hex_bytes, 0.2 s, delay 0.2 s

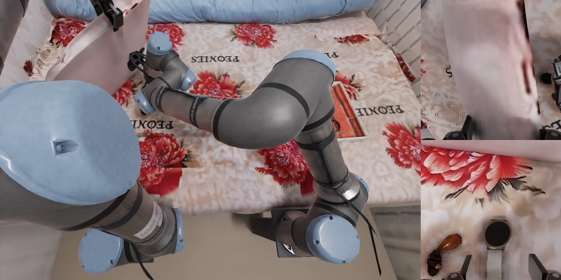R -276 663 556, -40 91 16, 36 0 93, 63. L -338 376 602, -31 92 25, 72 40 -58, 63. Camera 739, 2 91 41, 100 -2 0

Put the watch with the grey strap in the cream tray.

80080180A80080080047D800800800800800800BD0
